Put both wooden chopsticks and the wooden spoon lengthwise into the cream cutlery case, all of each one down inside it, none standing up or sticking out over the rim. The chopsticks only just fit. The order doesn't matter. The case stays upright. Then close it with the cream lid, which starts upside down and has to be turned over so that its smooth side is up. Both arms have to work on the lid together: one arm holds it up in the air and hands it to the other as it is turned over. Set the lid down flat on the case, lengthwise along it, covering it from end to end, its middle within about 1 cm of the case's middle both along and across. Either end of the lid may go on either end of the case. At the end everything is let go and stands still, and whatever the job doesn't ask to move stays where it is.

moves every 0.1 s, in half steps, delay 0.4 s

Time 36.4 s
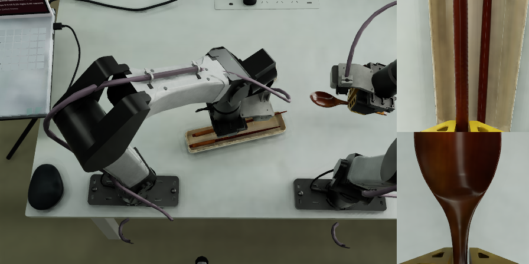C568 R584690346469595503513501599008 L517701335507600501525499403006

L488488509506502492495
L488486507506502492495
L492492504504502496495
L496498500502504500495
L500502500500506500495
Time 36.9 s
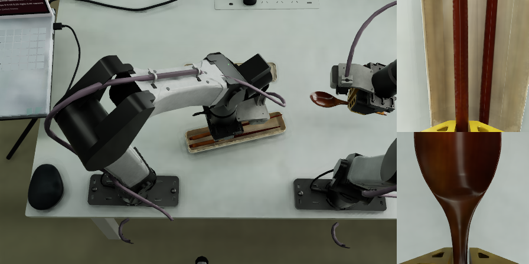C568 R584690346469595503513501599008 L515705335507600501525499403006

L500506496500506502495
L500506498500506502495
L498506498
L500504500
hold
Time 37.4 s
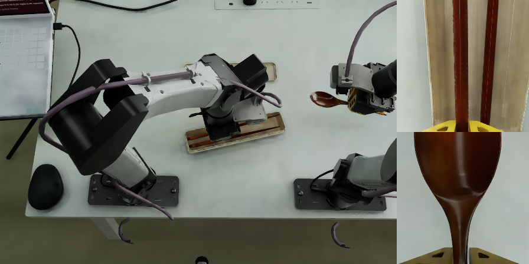C568 R584690346469595503513501599008 L514705334508600501525499403006

hold
hold
hold
L498500500500504502514
L498500500500502502506
